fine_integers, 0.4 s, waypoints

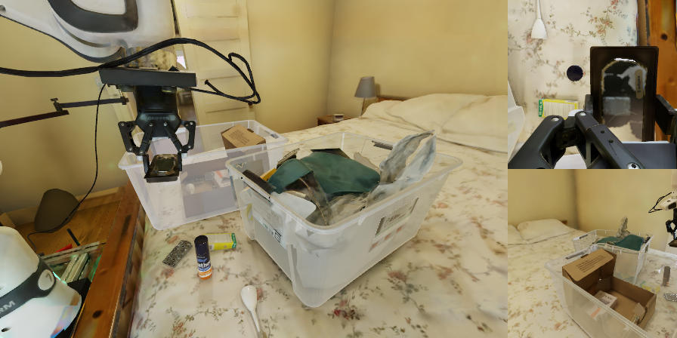R 321 42 254, -13 -25 -96, -99 3 13, 60. Camera 394 -385 431, 24 86 -45, 95 -31 -8
32085,4225,25354,20115,-20434,1222,6032

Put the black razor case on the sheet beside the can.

29244,-3736,10604,20181,-20554,1781,2012
